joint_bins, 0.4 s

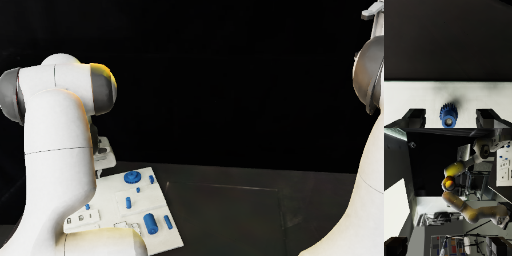R joints 7 6 -44 -95 67 32 17, 401 -310 615, -40 91 -11, 4 -10 -99, 78. L joints 14 38 3 -113 -3 152 42, 582 427 42, 1 1 -100, 37 -93 0, 49. Camera -387 31 880, 84 3 -54, 4 -100 0

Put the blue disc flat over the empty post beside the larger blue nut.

128 128 128 128 128 128 128 255 104 124 128 133 129 119 104 164
